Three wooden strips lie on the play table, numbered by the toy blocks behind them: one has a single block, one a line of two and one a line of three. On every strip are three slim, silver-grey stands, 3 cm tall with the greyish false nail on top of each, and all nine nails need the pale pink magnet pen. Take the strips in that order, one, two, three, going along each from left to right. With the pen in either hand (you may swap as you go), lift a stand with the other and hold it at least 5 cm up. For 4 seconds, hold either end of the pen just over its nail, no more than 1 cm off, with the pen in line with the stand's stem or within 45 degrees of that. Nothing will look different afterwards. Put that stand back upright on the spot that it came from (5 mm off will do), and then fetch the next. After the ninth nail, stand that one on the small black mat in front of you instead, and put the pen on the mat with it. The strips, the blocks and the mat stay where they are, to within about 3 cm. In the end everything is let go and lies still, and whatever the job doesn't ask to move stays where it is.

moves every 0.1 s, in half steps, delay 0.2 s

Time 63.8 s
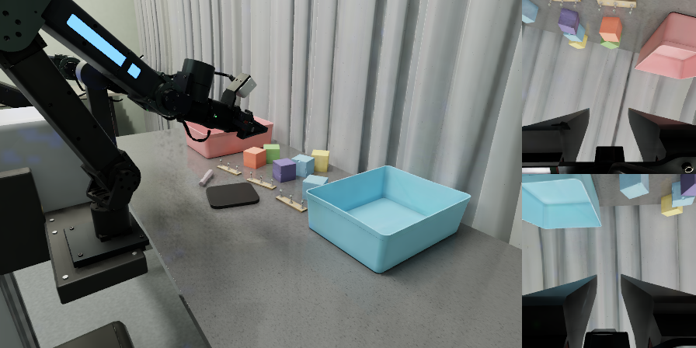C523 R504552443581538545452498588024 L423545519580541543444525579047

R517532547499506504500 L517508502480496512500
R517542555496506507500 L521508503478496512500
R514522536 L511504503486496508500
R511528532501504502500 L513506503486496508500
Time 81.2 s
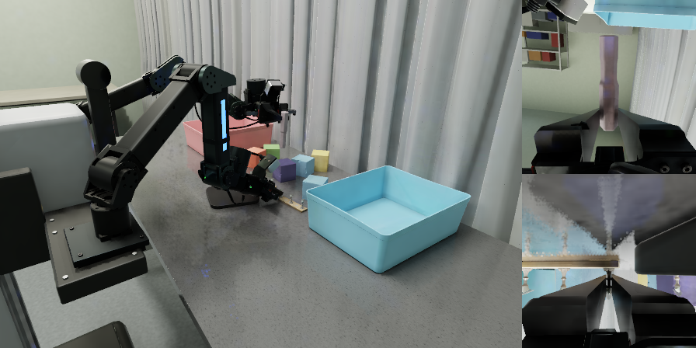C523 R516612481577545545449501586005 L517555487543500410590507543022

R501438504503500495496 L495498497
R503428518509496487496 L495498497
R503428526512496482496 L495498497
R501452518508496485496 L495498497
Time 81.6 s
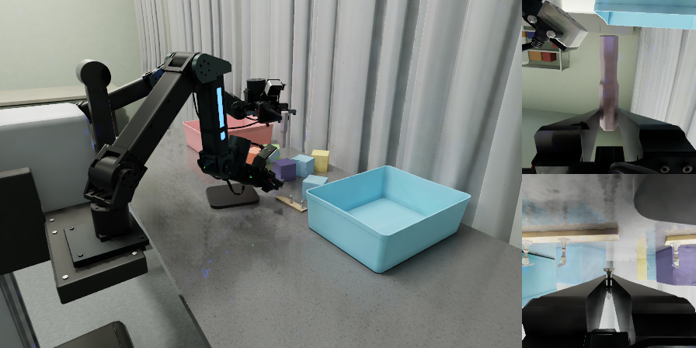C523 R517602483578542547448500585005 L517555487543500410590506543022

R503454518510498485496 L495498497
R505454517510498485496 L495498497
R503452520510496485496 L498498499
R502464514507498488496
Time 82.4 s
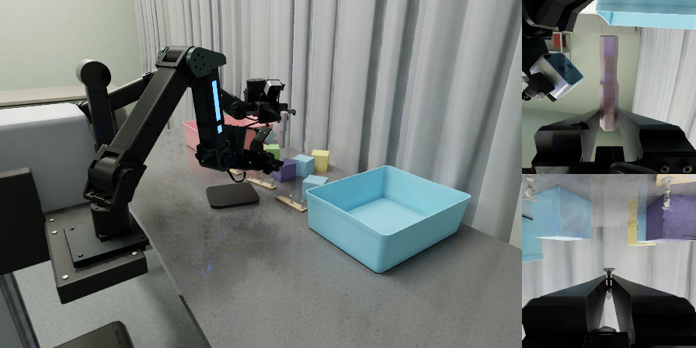C523 R517589488580527553445500583005 L516555487542500409591506542022

R501482502
R501484502
R500482500
R502480499
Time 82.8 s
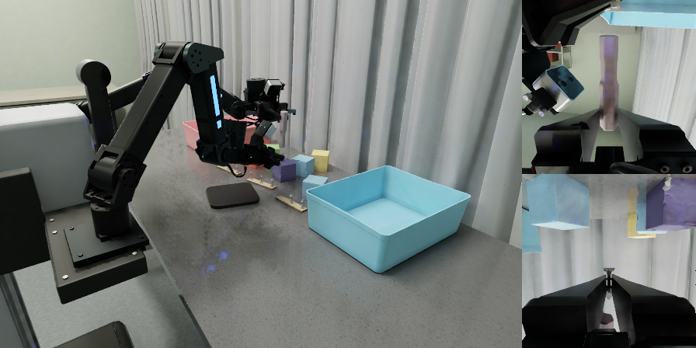C523 R517586489580526554445500583005 L517555487542500409591506542022

R500486500
R500492500
R500496500
R500494500
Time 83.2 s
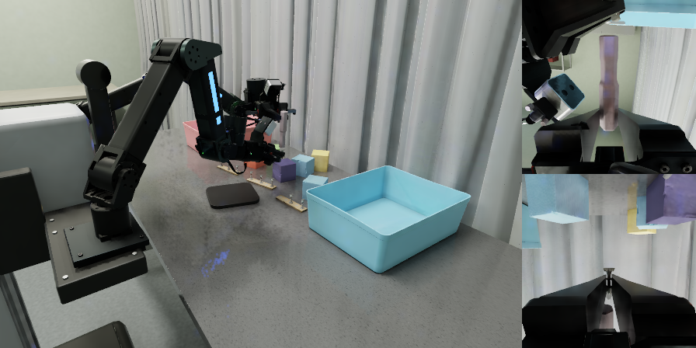C523 R518584489580526554445500583005 L517555487542500409591506542022

R500494500
R500494500
R500494500
R500494500
R500496500
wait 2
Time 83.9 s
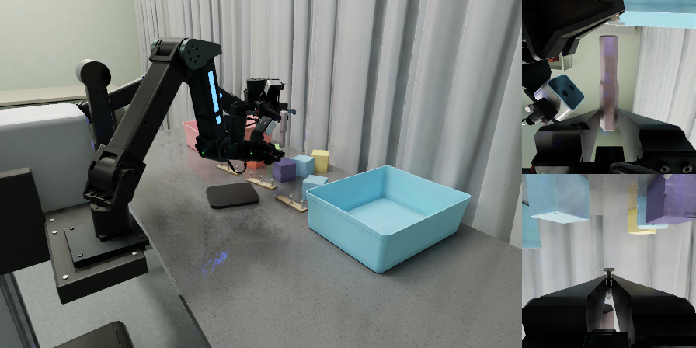C523 R518583489581526553445500583005 L517555487542500409591506542022

hold
hold
hold
hold
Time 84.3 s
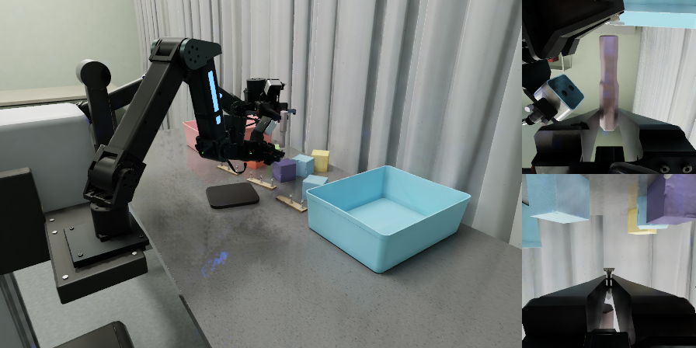C523 R518583489581526553445500583005 L517555487542500409591506542022

hold
hold
hold
hold
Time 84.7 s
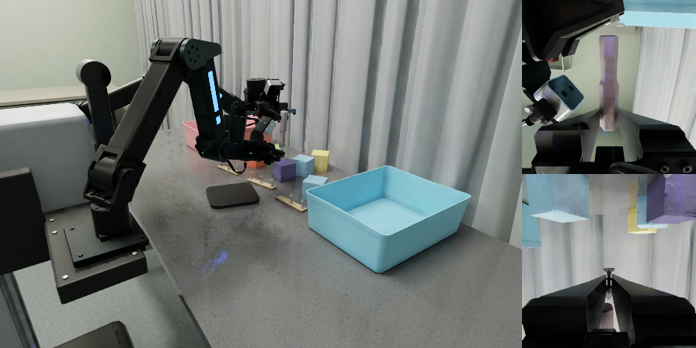C523 R518583489581526553445500583005 L517555487542500409591506542022

hold
hold
hold
hold
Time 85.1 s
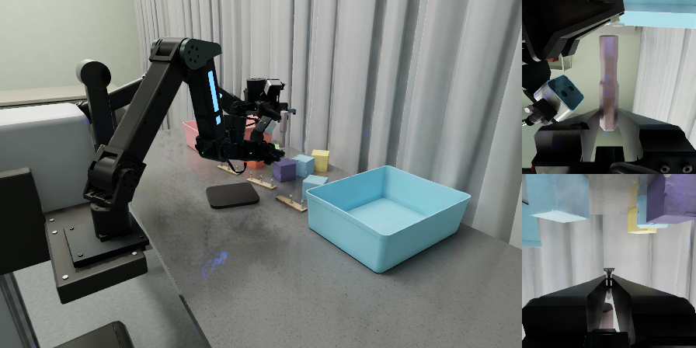C523 R518583489581526553445500583005 L517555487542500409591506542022

hold
hold
hold
hold
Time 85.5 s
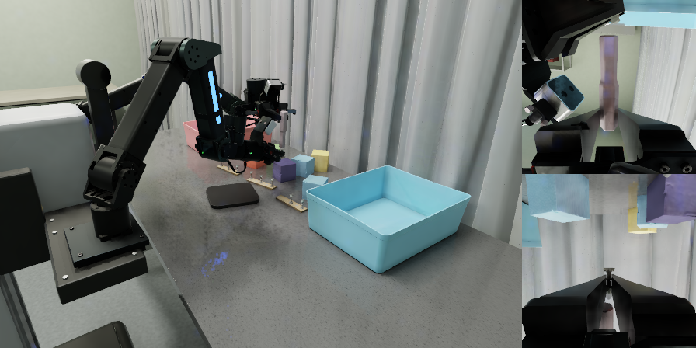C523 R518583489581526553445500583005 L517555487542500409591506542022

hold
hold
hold
hold
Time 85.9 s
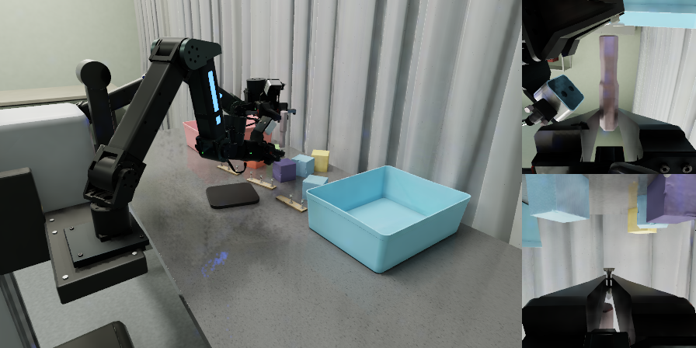C523 R518583489581526553445500583005 L517555487542500409591506542022

hold
hold
hold
hold
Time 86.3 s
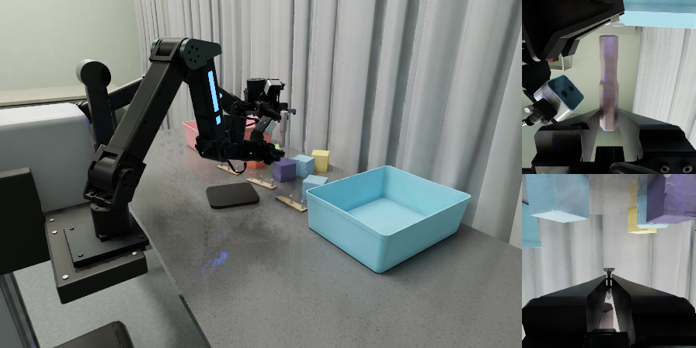C523 R518583489581526553445500583005 L517555487542500409591506542022

hold
hold
hold
hold
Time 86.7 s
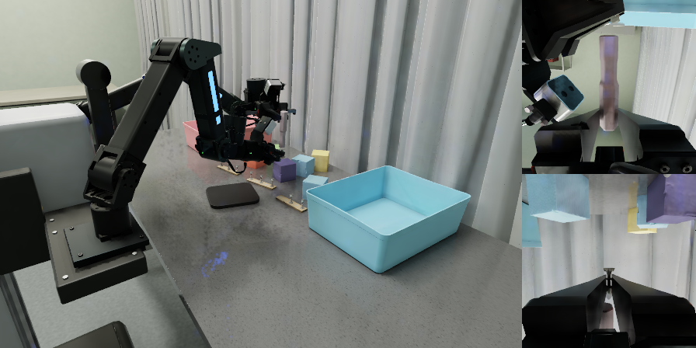C523 R518583489581526553445500583005 L517555487542500409591506542022

hold
hold
hold
hold
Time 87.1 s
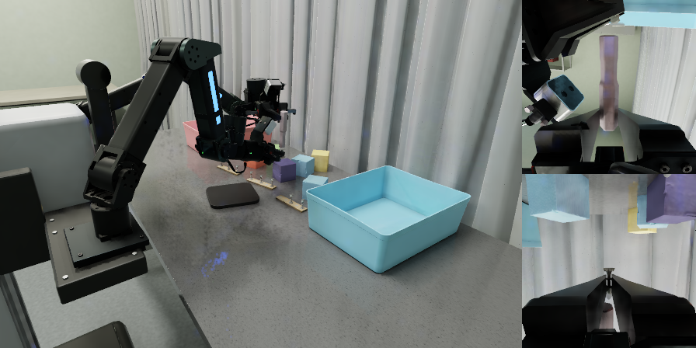C523 R518583489581526553445500583005 L517555487542500409591506542022

hold
hold
hold
hold
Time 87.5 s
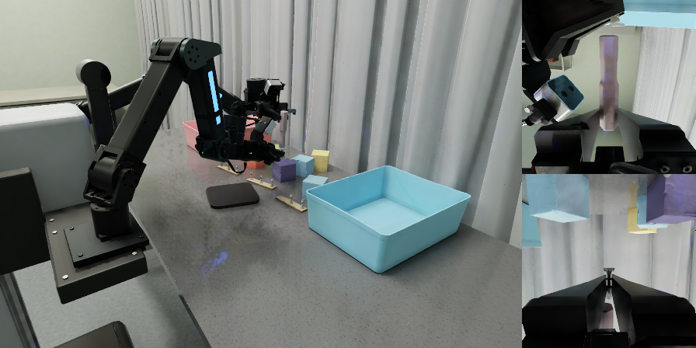C523 R518583489581526553445500583005 L517555487542500409591506542022

hold
hold
hold
hold
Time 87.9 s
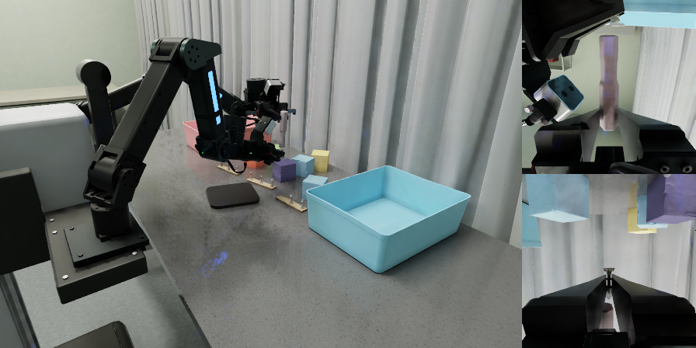C523 R518583489581526553445500583005 L517555487542500409591506542022

R500514500
R500530500
R497554490496502507496
R497566482491504513496
R497572472487506520496
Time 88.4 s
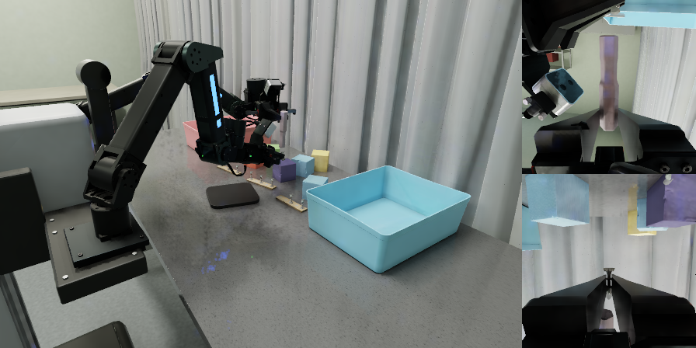C523 R517588488580527553445501583005 L517555487542500409591506542022

R497578466482508526496
R497556474487506520496
R495552483492504515496
R497550488496502509496
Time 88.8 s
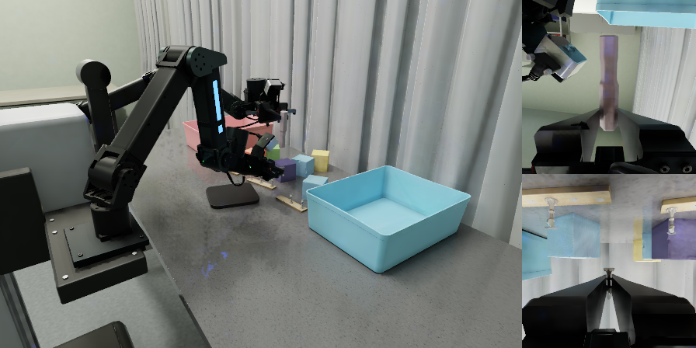C523 R517598483578540547448502585005 L517555487542500409591506542022

R497552490496502509496
R501534496500502506496
R500526500
R501524502
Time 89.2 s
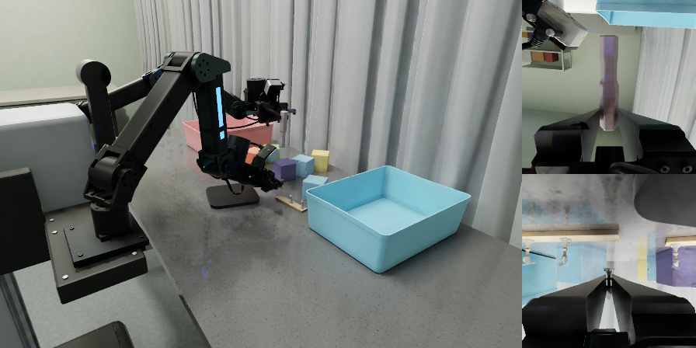C523 R516606481577545545449502586005 L517555487542500409591506542022

R500524500
R500520500
R500518500
R501520502
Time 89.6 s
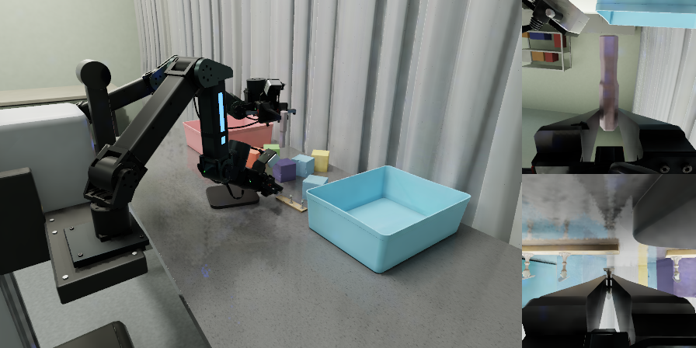C523 R516609481577545544449502586005 L517555487542500409591506542022

R499520502
R498518501
R498510501
R498506501
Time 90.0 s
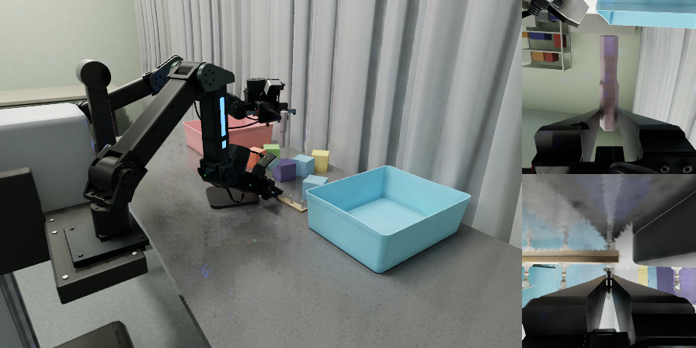C523 R516612481577545544450502586005 L517555487542500409591506542022

R500506500
R500506500
R498508501
R498508501
R500506500
R500506500
R498506501
R498506501
R498506501
R498506501
R500506500
R498506501501500502520
R500504500501500502520
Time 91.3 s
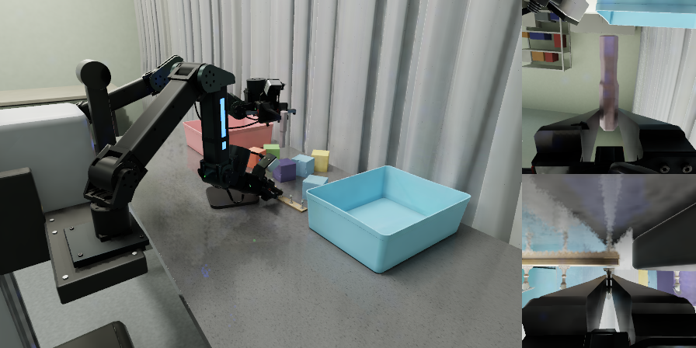C523 R516612481577545545449501586005 L517555487542500409591506542022

R500504500498500501513
hold
R499504498
R499504498
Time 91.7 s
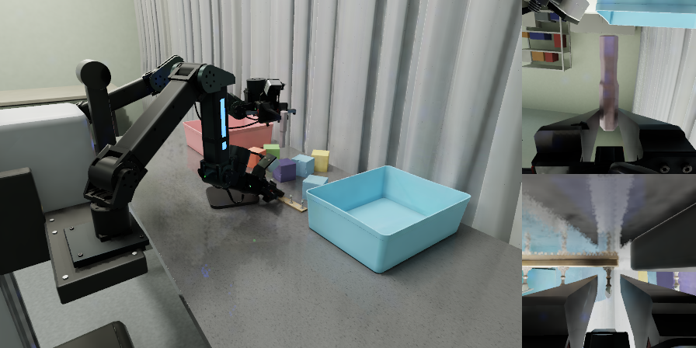C523 R516612481577545545450501586023 L517555487542500409591506542022

R499504498
R490496492
R477488485
R471476479
R472468474
R496474464504506499500
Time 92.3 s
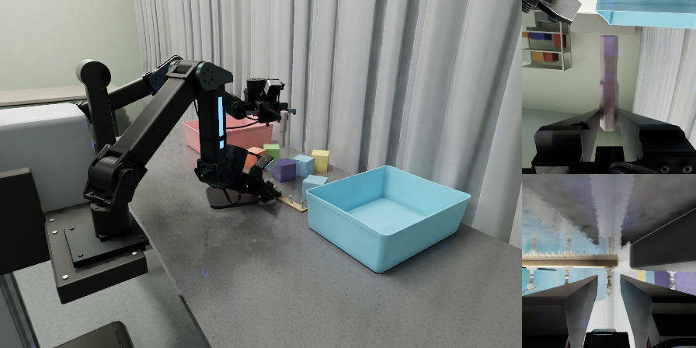C523 R512611479576547545449502586023 L517555487542500409591506542022

R519482455504508499500
R537494459501508498500
R540500473
R527504486502502499500
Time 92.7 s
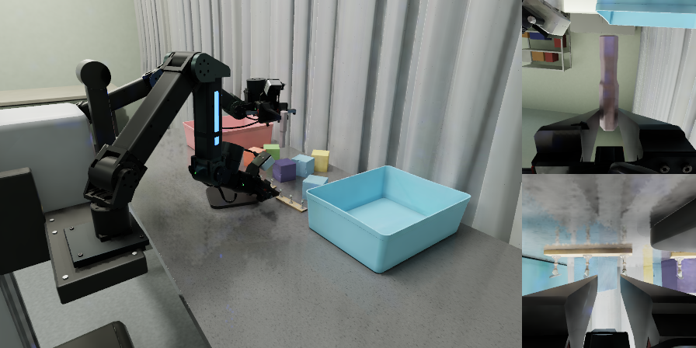C523 R514608471579545542453501588023 L517555487542500409591506542022

R520512497
R516514506
R517514508
R514512505
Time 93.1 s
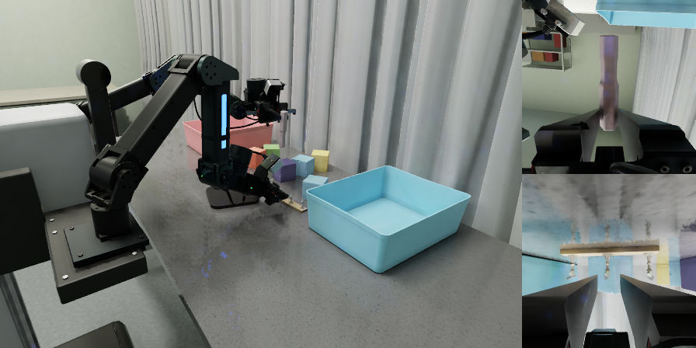C523 R519609470580545541454499589023 L517555487542500409591506542022

R509512502
R509514504
R510514506
R509514504
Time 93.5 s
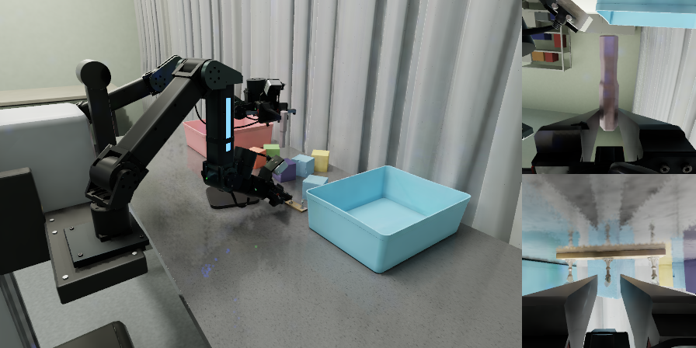C523 R522610471580544541454499589023 L517555487542500409591506542022

R507512502
R502510499
R499508498
R499506498
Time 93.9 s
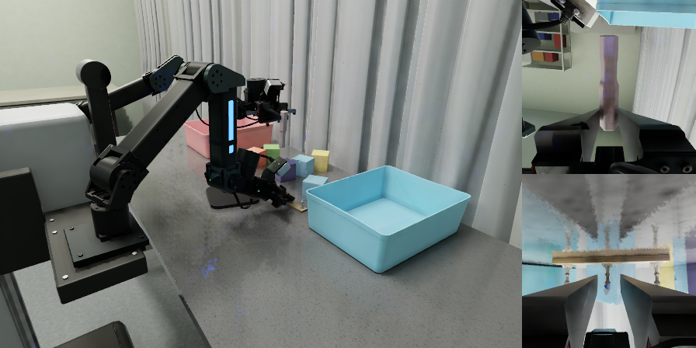C523 R523612472580544541454499589023 L517555487542500409591506542022

R499504498
R499504498
R500504500
R500504500
R499504498
R499504498
R499504498
R498504499
R498504499
R498504499
R499504498498498501477
R498504499498498501477
R498504499498500501491
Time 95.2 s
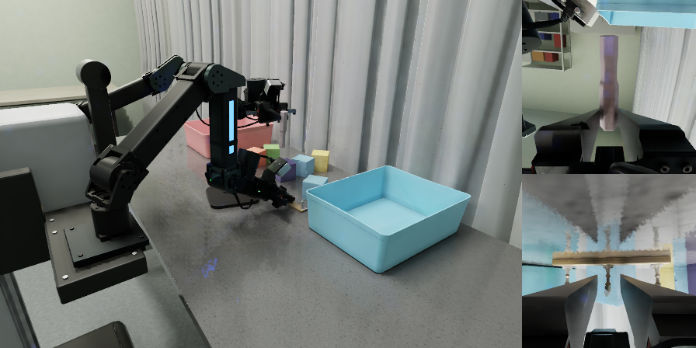C523 R523612472579544542454499589009 L517555487542500409591506542022

R498504499
R498504499
R499504498
R499488498
R499472496
R496446507501498496496
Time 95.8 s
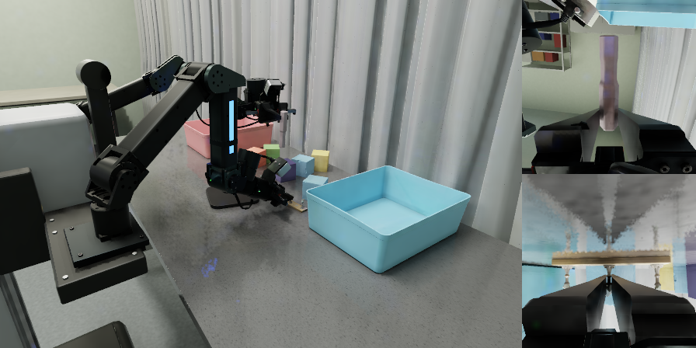C523 R523612472579545541454500589005 L517555487542500409591506542022

R495430518502496493496
R483424544507492486496
R476426565511490478496
R475430569513488478496
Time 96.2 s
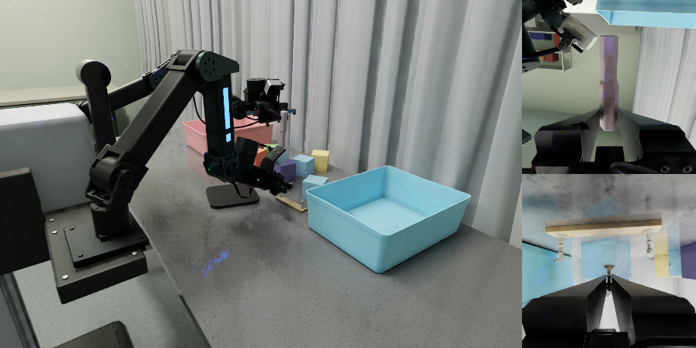C523 R522600476580541545451500587005 L517555487542500409591506542022

R481430561515490477496
R493438537510496485496
R499444519506498490496
R504454507
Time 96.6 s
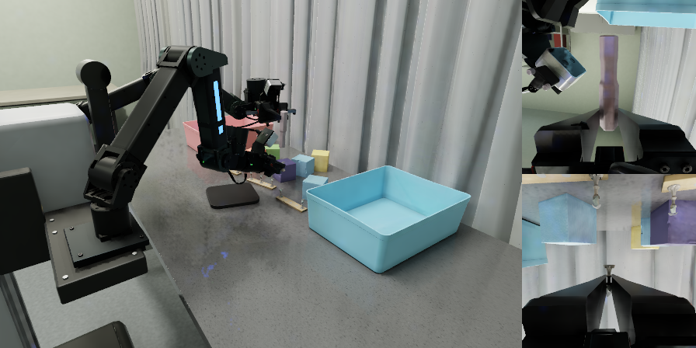C523 R517590488580528553445500583005 L517555487542500409591506542022

R505464503
R502480499
R502490499
R501496498
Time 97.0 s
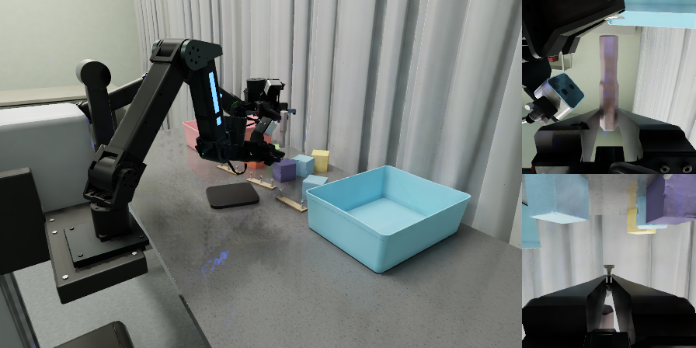C523 R518583489580525554444500583005 L517555487542500409591506542022

R501496498
R502494499
R502494499
R502494499
R502494499
R502494499
R502494499
R502496499
R502496499
R502496499
R502496499
R502496499
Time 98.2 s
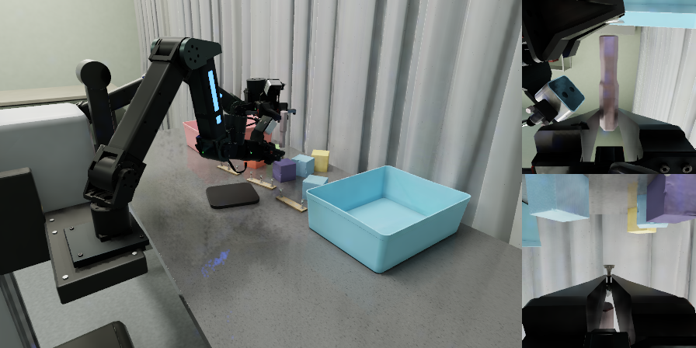C523 R518583489580526554444500583005 L517555487542500409591506542022

R502496499
R500496500
hold
hold
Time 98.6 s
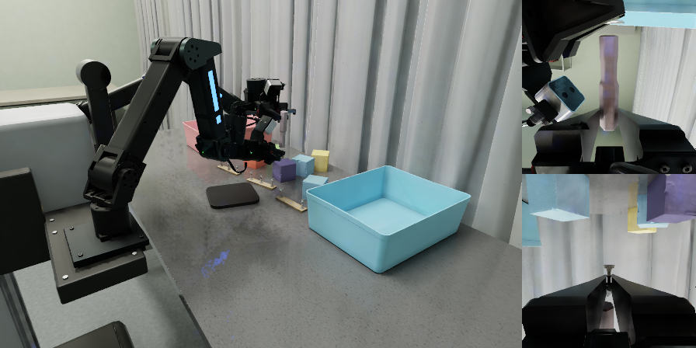C523 R518582489581525554445500583005 L517555487542500409591506542022

hold
hold
hold
hold
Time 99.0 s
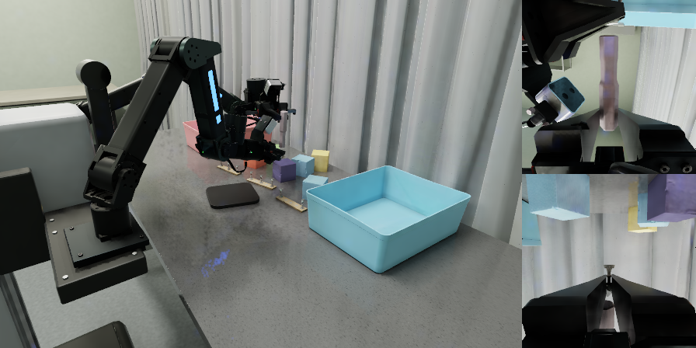C523 R518582489581525553445500583005 L517555487542500409591506542022

hold
hold
hold
hold
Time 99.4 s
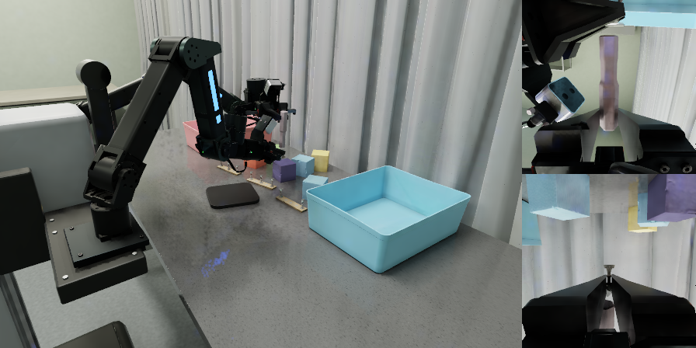C523 R518582489581525554445500583005 L517555487542500409591506542022

hold
hold
hold
hold
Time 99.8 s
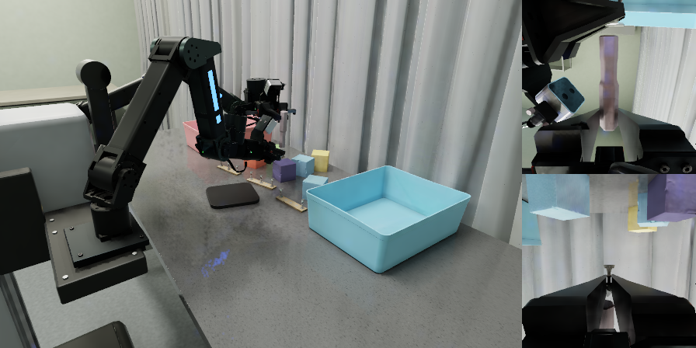C523 R518582489581525554445500583005 L517555487542500409591506542022

hold
hold
hold
hold
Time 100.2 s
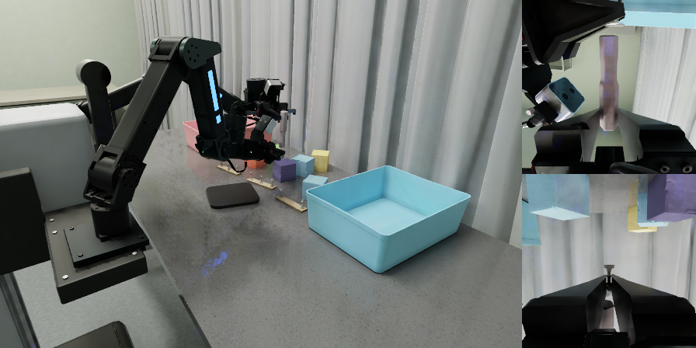C523 R518582489581525554445500583005 L517555487542500409591506542022

hold
hold
hold
hold
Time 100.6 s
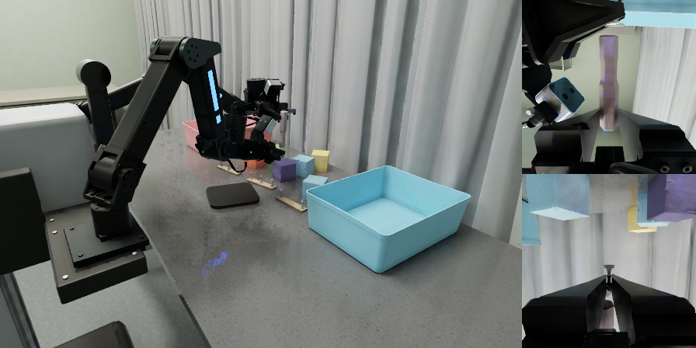C523 R518582489581525554445500583005 L517555487542500409591506542022

hold
hold
hold
hold
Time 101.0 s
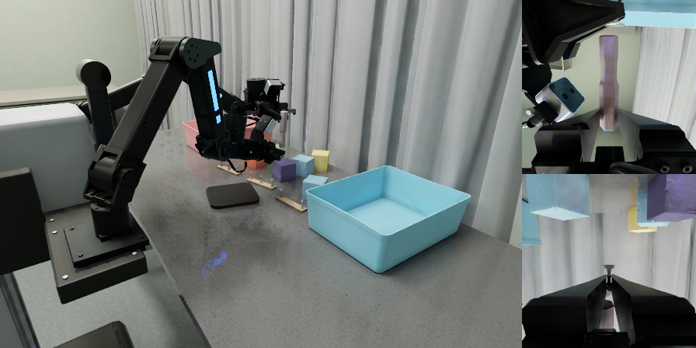C523 R518582489581525554445500583005 L517555487542500409591506542022

hold
hold
hold
hold
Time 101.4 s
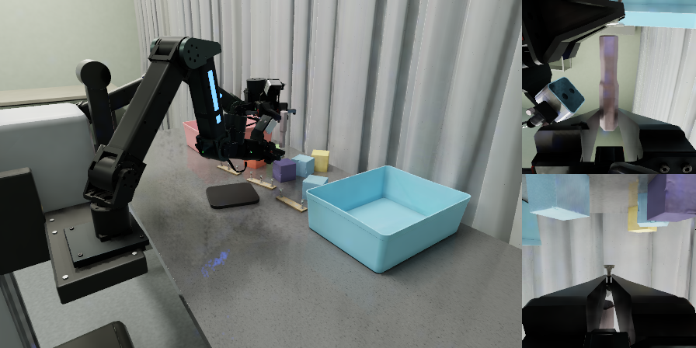C523 R518582489581525554445500583005 L517555487542500409591506542022

hold
hold
hold
hold
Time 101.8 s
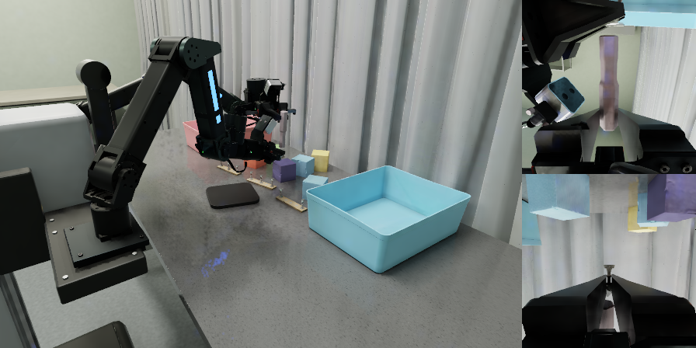C523 R518582489581525554445500583005 L517555487542500409591506542022

hold
hold
hold
hold
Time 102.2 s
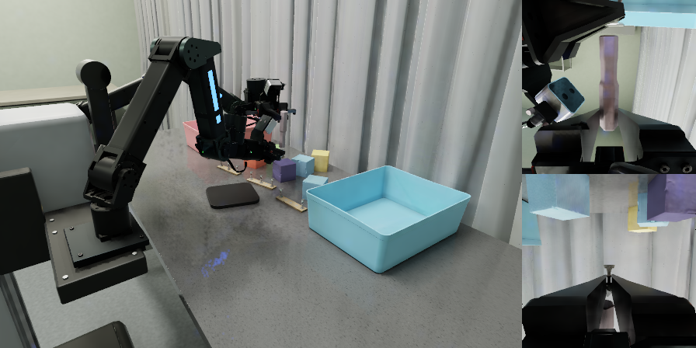C523 R518582489581525554445500583005 L517555487542500409591506542022

hold
hold
hold
hold
